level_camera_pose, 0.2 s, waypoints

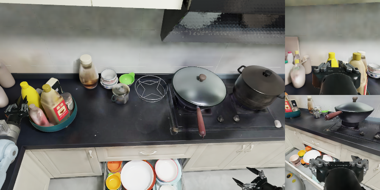R 560 959 330, -42 59 69, 85 0 52, 104. L -525 765 597, -15 10 98, 99 2 15, 24. Camera 1070, 6 76 64, 100 -7 0
R640740332458559569585500552104 L369691399485510598599502515024

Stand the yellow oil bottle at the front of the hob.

L369692400485508599599501515025
